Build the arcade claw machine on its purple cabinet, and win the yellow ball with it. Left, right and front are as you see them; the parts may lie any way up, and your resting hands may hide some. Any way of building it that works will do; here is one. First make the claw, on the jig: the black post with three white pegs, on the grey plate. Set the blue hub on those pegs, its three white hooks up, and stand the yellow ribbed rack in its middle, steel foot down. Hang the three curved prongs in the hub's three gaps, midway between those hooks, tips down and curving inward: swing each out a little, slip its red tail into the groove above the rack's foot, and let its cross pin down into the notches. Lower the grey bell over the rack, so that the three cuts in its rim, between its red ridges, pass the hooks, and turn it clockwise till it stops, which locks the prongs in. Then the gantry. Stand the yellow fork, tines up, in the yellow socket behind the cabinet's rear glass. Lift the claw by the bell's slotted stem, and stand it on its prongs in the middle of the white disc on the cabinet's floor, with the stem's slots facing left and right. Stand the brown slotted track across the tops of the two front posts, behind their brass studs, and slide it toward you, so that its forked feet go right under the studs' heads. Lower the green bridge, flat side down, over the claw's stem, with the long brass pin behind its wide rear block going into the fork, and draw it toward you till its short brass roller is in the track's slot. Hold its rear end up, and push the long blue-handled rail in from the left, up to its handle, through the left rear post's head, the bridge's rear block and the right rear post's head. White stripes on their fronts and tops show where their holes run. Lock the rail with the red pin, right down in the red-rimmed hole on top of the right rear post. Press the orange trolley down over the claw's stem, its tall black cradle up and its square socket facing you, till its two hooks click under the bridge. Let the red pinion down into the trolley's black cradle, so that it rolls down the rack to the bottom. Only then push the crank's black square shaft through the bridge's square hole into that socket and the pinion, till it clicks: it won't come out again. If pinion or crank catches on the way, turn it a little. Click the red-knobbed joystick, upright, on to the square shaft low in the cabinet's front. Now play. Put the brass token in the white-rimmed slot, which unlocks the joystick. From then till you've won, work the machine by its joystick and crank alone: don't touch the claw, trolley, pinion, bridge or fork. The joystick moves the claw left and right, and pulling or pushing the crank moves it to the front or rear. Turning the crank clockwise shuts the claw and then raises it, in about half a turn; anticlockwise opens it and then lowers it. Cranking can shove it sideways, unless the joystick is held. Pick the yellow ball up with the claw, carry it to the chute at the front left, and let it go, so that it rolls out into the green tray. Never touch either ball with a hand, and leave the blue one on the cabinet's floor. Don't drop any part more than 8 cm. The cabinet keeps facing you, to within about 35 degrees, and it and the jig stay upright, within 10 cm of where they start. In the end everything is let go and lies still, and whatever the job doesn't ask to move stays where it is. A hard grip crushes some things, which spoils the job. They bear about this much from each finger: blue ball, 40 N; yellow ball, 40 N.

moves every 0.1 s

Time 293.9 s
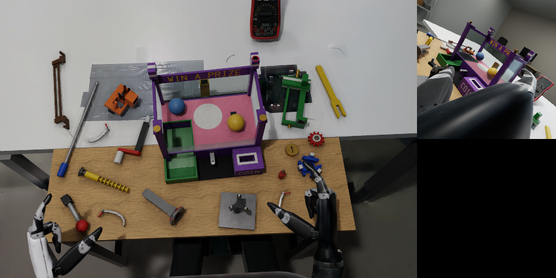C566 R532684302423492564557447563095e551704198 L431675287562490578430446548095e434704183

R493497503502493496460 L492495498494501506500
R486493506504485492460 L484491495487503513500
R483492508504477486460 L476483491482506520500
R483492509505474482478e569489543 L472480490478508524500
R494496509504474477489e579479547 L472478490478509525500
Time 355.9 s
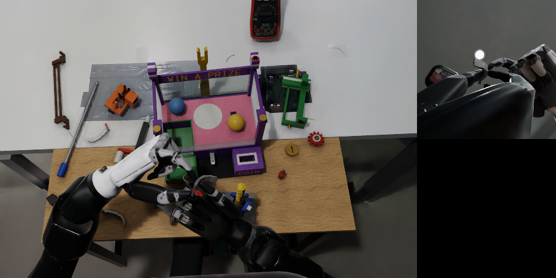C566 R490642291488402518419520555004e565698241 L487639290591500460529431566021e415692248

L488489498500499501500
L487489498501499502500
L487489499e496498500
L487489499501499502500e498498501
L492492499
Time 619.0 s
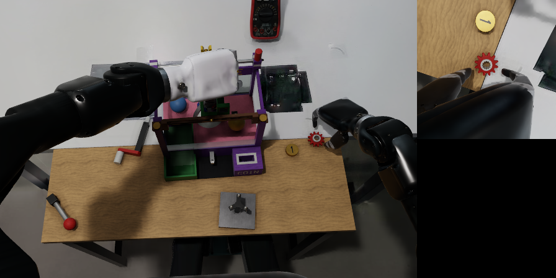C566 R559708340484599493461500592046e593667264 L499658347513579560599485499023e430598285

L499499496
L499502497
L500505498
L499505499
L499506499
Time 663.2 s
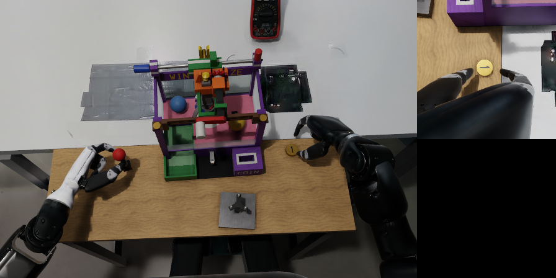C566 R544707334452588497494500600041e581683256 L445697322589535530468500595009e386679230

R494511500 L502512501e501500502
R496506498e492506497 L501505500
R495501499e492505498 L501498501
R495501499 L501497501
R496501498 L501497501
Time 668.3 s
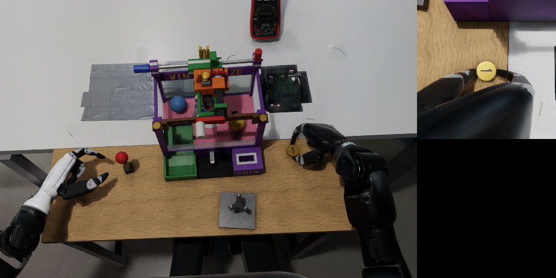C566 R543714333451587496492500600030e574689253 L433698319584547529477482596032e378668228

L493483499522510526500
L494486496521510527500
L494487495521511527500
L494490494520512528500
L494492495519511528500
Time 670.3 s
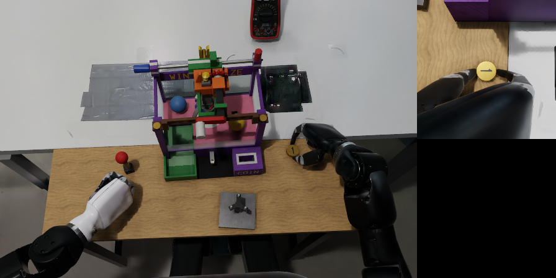C566 R543714333451587496492500600029e574689253 L440709313472552581595502531033e378665236

L544496504511500499500
L521500511506500499500
L506504515
L499503512
L501499506
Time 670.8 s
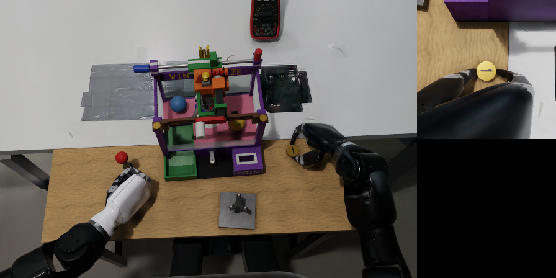C566 R543714333451587496492500600029e574689253 L446710317471546584595501532033e384672240

L503498501
L504498500
L504498500
L504498500
L503499500
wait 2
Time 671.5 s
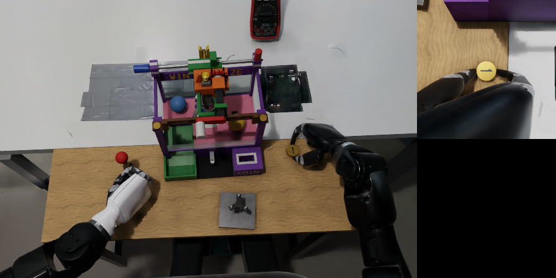C566 R543714332451587496492500600029e574689253 L447709317472546584595500531033e385672240

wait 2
L499501504
L498502507
L497504508
L497504508
L498504507
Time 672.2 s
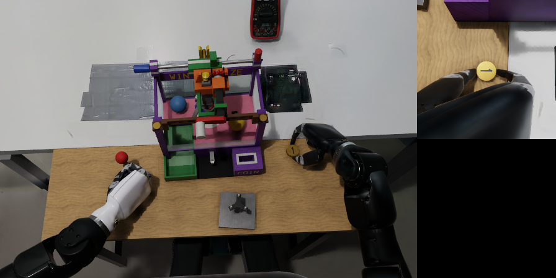C566 R543714332451587496492500600029e574689253 L446711320473546584595500531033e385672241

L498503507
L498502505
L499501503
hold
hold
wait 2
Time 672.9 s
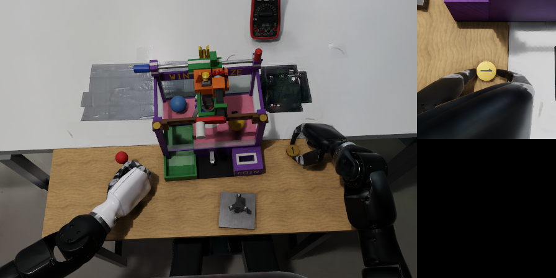C566 R543714332451587496492500600029e574689253 L446711322473546584595500531033e386672242

L497501500500500500465
L495502499500500500465
L496502498500500500486
L497501499500500500485
L498501499500500500485
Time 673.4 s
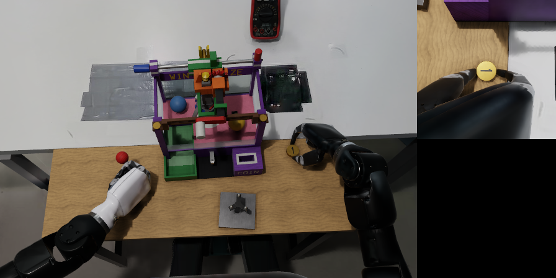C566 R543714332451587496492500600029e574689253 L446712322474546585595499530019e386672242

L498500500
L498500500
L498500500
hold
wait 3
R501491501 L501482500
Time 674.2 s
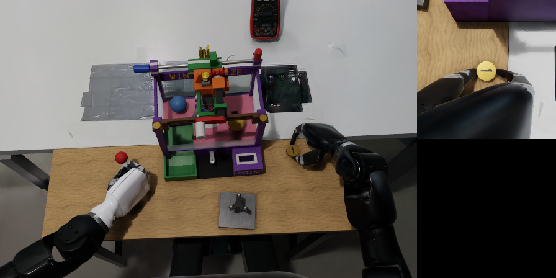C566 R543714332451587495492500600029e574689253 L445711321473547584595499530019e385671242

R502482502 L502463500500501500490
R502476502508502493490 L518461498502507500490
R501473501517504486490 L533469496503512500490
R499479496522502481490 L545482492501514499490
R499488494523501479490 L550486492500515499490
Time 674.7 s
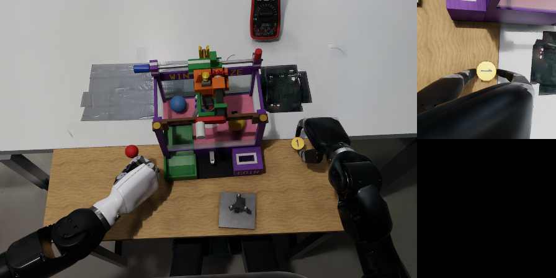C566 R544703333472594518493479597029e574691249 L456698320485546588598499517019e386667248

R498493492524499478490e484521469 L552491494500512499490
R497494492524496479490e483522466 L551494496501508499490
R494498490522492481490 L552500497500504499490
R496499490521491480490 L552503499
R499500490520488479490 L551505500e540511526
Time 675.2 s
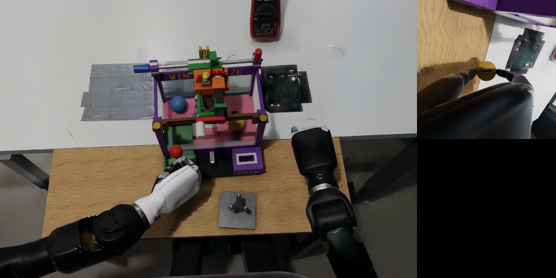C566 R542699331501582557469446578029e573697236 L480698319494547588600497508019e399673258

R501499492520485478490 L549507500e540508525
R504499493518483478490 L539511499
R505500493516482478490 L531515498
R506497494515479478490 L518518499
R506495495514477479490 L509518499
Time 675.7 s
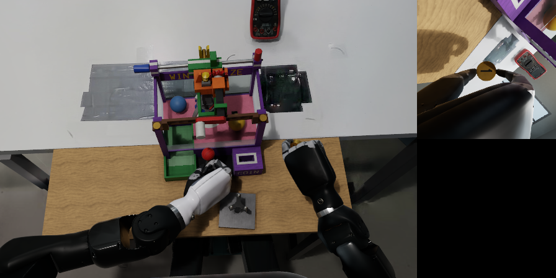C566 R541696328501558581429443542029e587692230 L494704320494546589600498508019e411677264

R507494496512475480490 L504510499
R507495496510474480490 L503504498e502497504
R507492498508473481490 L503500499e501495505
R507491499506472482490
R507491502504483489490
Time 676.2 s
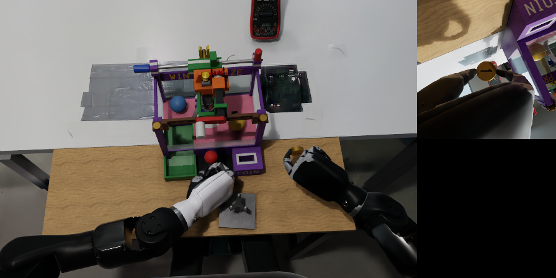C566 R542695325478549584407464497029e603679236 L495706319495546588600497507019e412677264

R507492505503495495490
R502495503
R499497500
R499497500
R499497500
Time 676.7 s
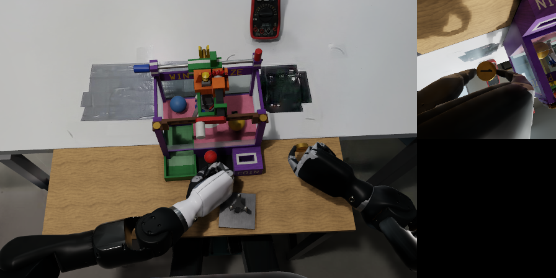C566 R544694326478548585406467494029e605676238 L495706319494546589600498507019e412677264

hold
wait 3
L501499501
L502498503
L502498504
L502498504
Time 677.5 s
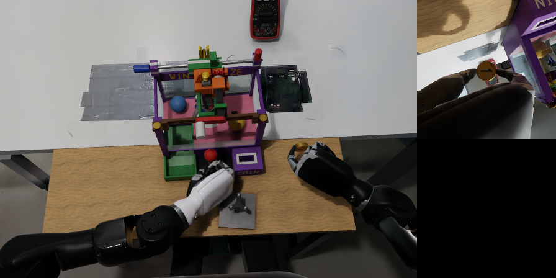C566 R543694326478548585406467494029e605676238 L495706320494546588600498508019e413677265

L502499504
L501499505
L502498505
L501498506
L501497508
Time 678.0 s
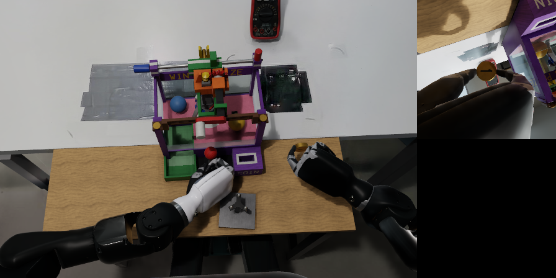C566 R543694326478548585406467494029e605676238 L495707321494547588600499508019e413676266

L500500500
hold
L500500500
hold
hold
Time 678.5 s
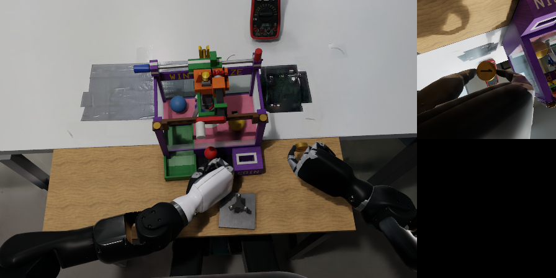C566 R543694326478548585406467494029e605676238 L495707321495547588600498507019e413676266

L501496501
L503494501
L503495503
L502496506
L500500500
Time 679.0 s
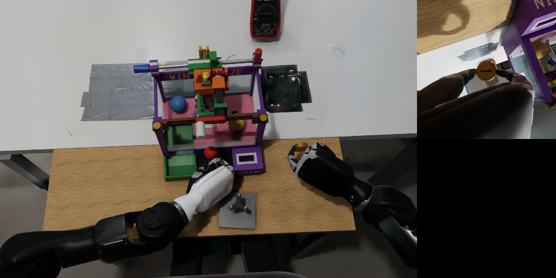C566 R543694326478548585406467494029e605676238 L495707322494547588600499508019e413676266

hold
hold
hold
hold
L500499500499501503490
L500499500499502505490
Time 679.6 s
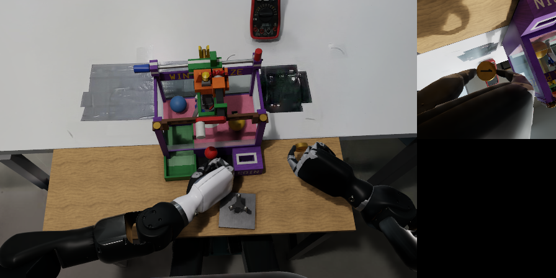C566 R543694326478548585406467494029e605676238 L495707322494547588600499507019e413676266

L501499500500502504490
hold
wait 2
L499499501
L498499502
L499498503
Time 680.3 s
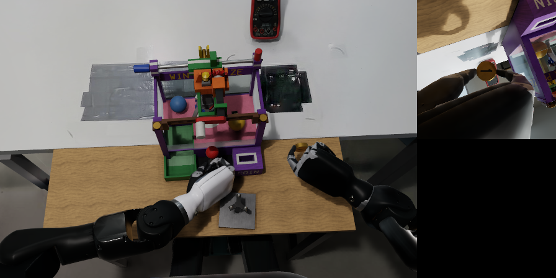C566 R543694326478548585406467494029e605676238 L495707322494547588600502506019e413675267

L501498505
L500498506
L500498507
L500498507e500492506
L499498508e500492507
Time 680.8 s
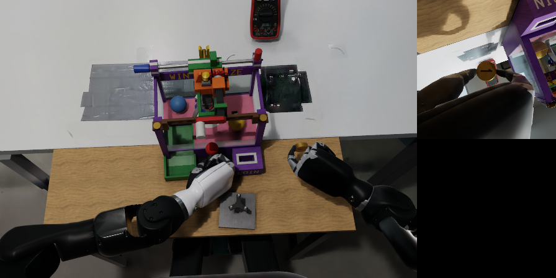C566 R543694326478548585406467494029e605676238 L494707324494547588600503505019e413673268

L499497507
L500498507
L500498507
L500498508
L500500500500500500490
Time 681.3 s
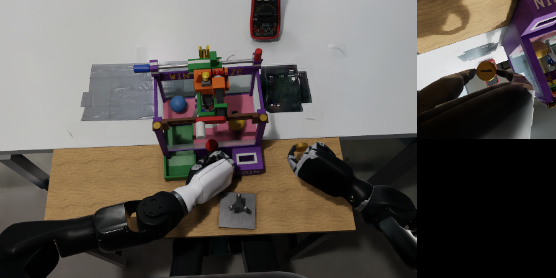C566 R543694326478548585406467494029e605676238 L494707326495548588600503505019e413672269

L500500500
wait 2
L499499502
L499499503
L498499504
L498499505
L499499505
L499499505
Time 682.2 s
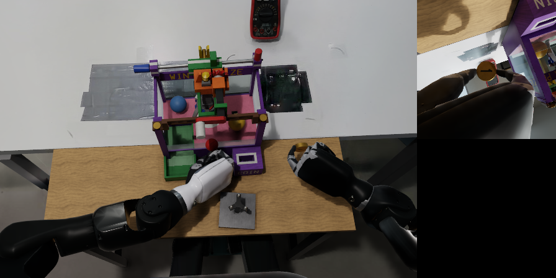C566 R543694326478548585406467494029e605676238 L494707326495548588600503504019e413671270

L498498504
L498499504
L498499504
L498499503
L498499503
L499499503
L500499502
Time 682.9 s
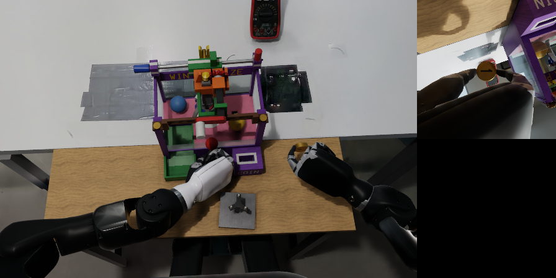C566 R543694326478548585406467494029e605676238 L494707327495548588600503504019e413671270

hold
hold
hold
L500499500500500500518
L500499500500500500518
L500499499500500500514
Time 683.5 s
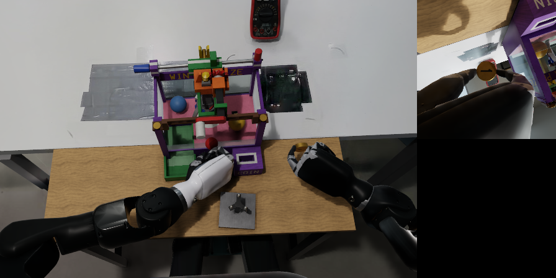C566 R543694326478548585406467494029e605676238 L494706328495547588600502505026e414671270

L500502497499501500505
L499504497
L500503498
L501502498
L501501499
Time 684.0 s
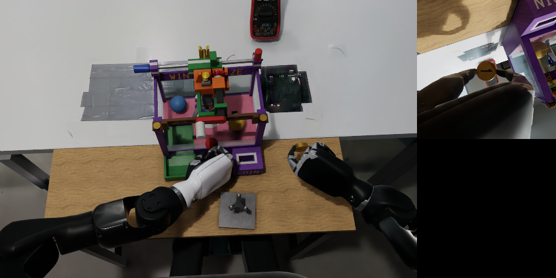C566 R543694326478548585406467494029e605676238 L494705328495547588600502505027e413671270

hold
L499498495
L498496491
L495486483
L493479476
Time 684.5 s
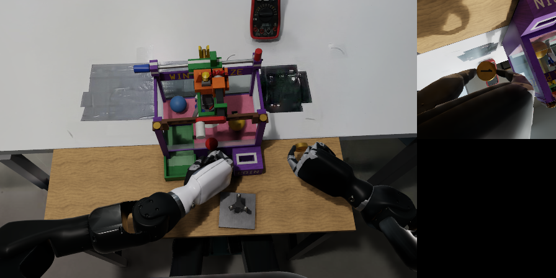C566 R543694326478548585406467494029e605676238 L493702323495548588600502504027e411670270

L495484484
L498493495
L498499501
L498500501
L498500501
hold
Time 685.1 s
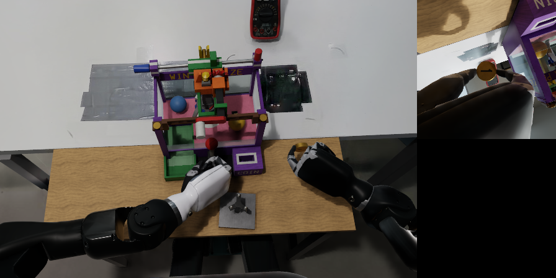C566 R543694326478548585406467494029e605676238 L493700320496548588600502504027e409669269

hold
hold
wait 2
R492500500 L493495499507503491518
R483500500 L485491499514506481518
R471500499499500500490 L475494497517507482511
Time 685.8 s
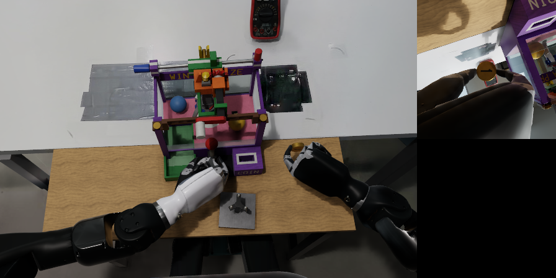C566 R540694326478548585406468494029e603677239 L490695320509533594599486496041e404672263

R461500498e488505514 L471497497518505486505
R453499497e484506518 L474494498519505493500e483520464
R451496499 L475493498519504499500e487518467
R457498500 L477494499515502504500
R464502500 L481493499512502507500
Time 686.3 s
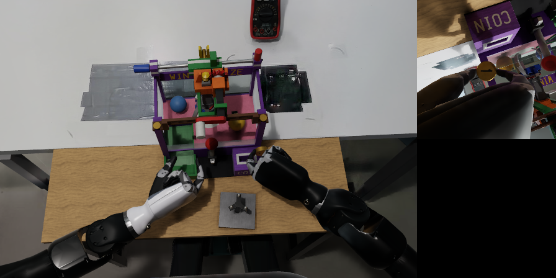C566 R520695324478550584405468494029e596681245 L479691318518503598597485483042e396678249

R476509499 L490494499507502505500
R483513499e490505504 L497496500503501502500e501510488
R493510500e496501503 L501498499e504513489
R498504501 L501501498
R501499503 L502501497
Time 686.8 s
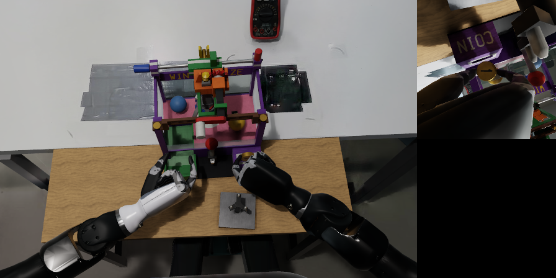C566 R514699323476550584406468493029e592683246 L476689319518499598598489482042e394679246

R501499502 L503501498
R501500502 L502500499
L502500499
hold
hold
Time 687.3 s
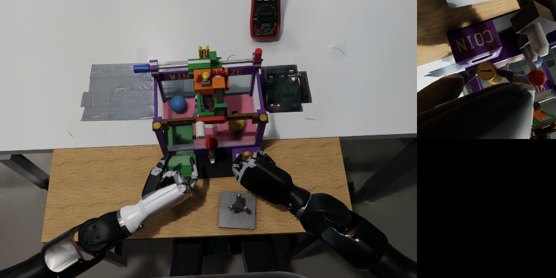C566 R514699324477549584406467493029e591683247 L477689319519499598598489481042e395679246

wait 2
R500502501
R499503501
R499504501501500498490
R499504500501500495490
R499504500500500493490
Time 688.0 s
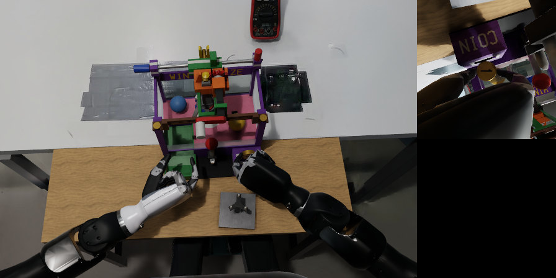C566 R515700325480549585405470495029e591683247 L477689319519499598598489481042e395679246

R499504500500499491490
R498503499500499489490
R498505498500499489490e506486514
R499504498500499493490e506488510
R500500500500500500490
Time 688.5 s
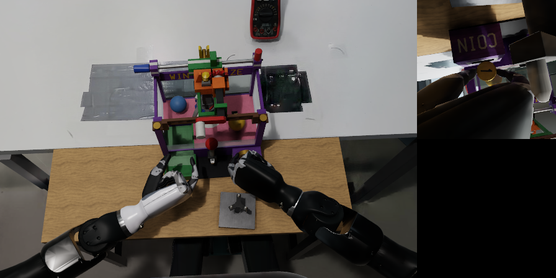C566 R513700325486549586402484494029e591680252 L477689319519499598598489481042e395679246

R500500500500500500490
R499502498
R500503498
R501503498
R501503498
R501502498
R502499499
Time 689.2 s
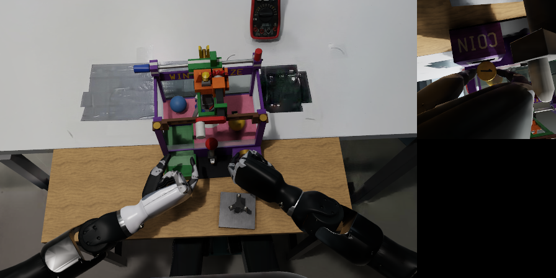C566 R514700325487549586402483494029e592680252 L477689319519499598598489481043e395679246

R502499497
R502501496
R502502495
R502502496e505495501
R501501497e505494502
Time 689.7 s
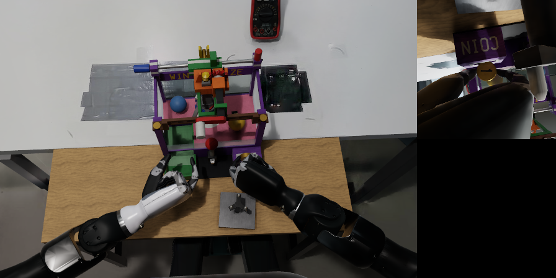C566 R514701324487549586402484494029e593679251 L477689319519499598598489481043e395679246

hold
hold
hold
hold
R499501501
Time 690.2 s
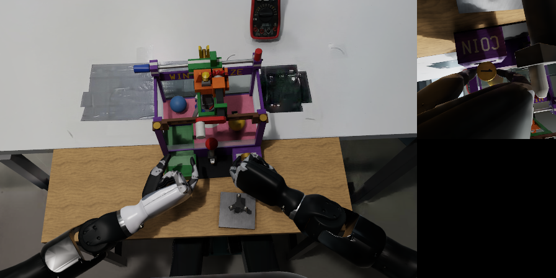C566 R514701323487549586401484494029e593678252 L477689319519499598598489481043e395679246

R498501502
R498503501
R499504500
R500505500
R499504500
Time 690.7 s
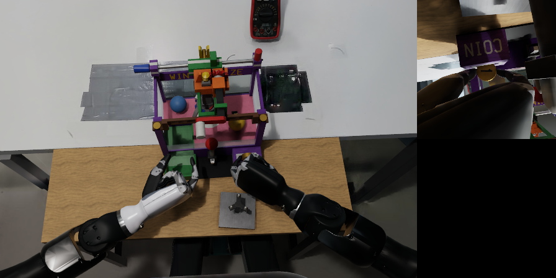C566 R515702324488550586401485495029e593678252 L477689319519499598598489481043e395679246

R498502500
R498500500
R498500500
hold
hold
hold
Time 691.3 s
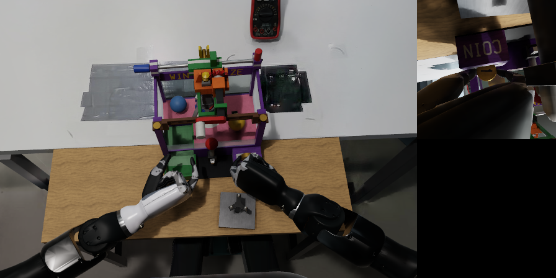C566 R515702324487549586401484494029e593679252 L477689319519499598598489481043e395679246

hold
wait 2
R500500499500500500518
R500501499500500500518
R500501500500500500515
R501501500500500500506
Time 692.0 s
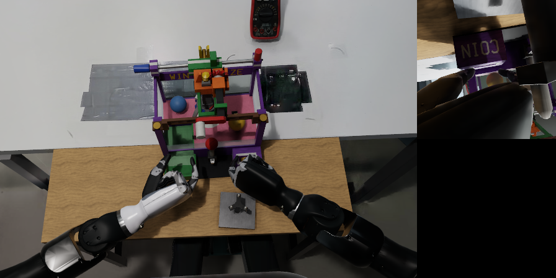C566 R514702324486549586402484494036e593679252 L477689319519499598598489481043e395679246

R502501501
R502501501
R502501500
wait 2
R502496499
R504491498
R507477493
R509466489
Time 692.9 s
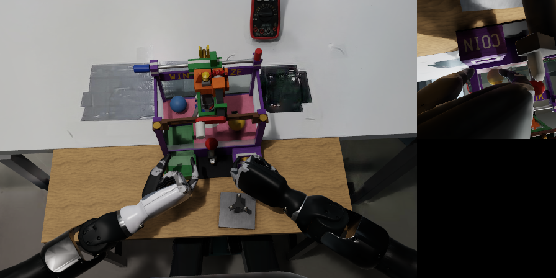C566 R515698322486550586402483494037e595677251 L477689319519499598598489481043e395679246

R507474493
R503489497
R500497499
R499497499
R499497500
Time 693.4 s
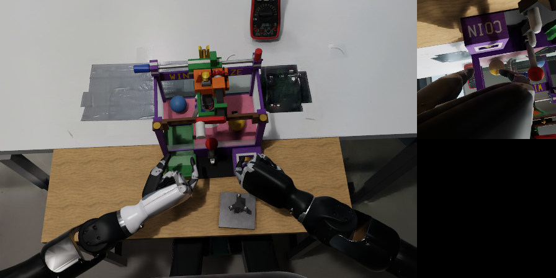C566 R517694321486549586402484494037e598675251 L477689319519499598598489481043e395679246

R499497499
R499497500
hold
hold
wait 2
R495490500498500505496 L506497503500501500505
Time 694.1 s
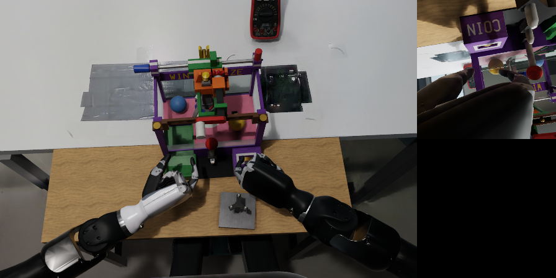C566 R517693320486550585402482494037e598675251 L478689319519499598598489481043e395679247

R491481499496499511500 L512494507501501500505
R485465501494497519500 L521488509
R481457502492496525500 L527484510e522509512
R479446504493496530500 L528483511e523509512
R476443504493495533500 L526483510500500498500
